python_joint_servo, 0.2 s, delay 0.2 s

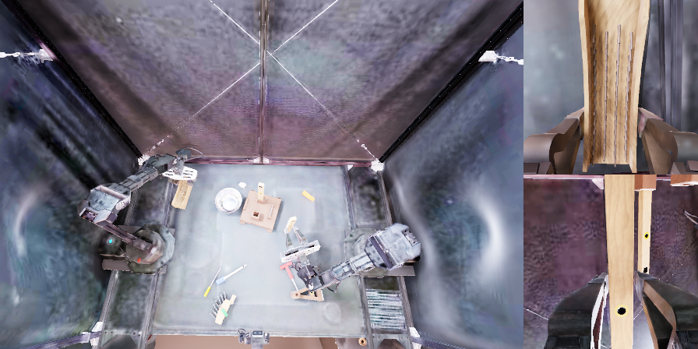R joints 27 10 39 -77 86 -38, 62 -121 158, 92 32 -22, -33 95 1, 22. L joints 70 2 33 -1 55 -13, 287 351 54, -1 -1 -100, 14 99 -1, 50. Camera -165 3 1142, 42 -1 -91, 1 -100 1
right.servo_j([0.476, 0.182, 0.681, -1.339, 1.495, -0.668])
right.gripper.move(0.022)
left.servo_j([1.229, 0.033, 0.575, -0.025, 0.954, -0.228])
left.gripper.move(0.050)

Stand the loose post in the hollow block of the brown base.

right.gripper.move(0.009)
left.servo_j([1.079, -0.053, 0.652, -0.019, 0.951, -0.677])
left.gripper.move(0.038)
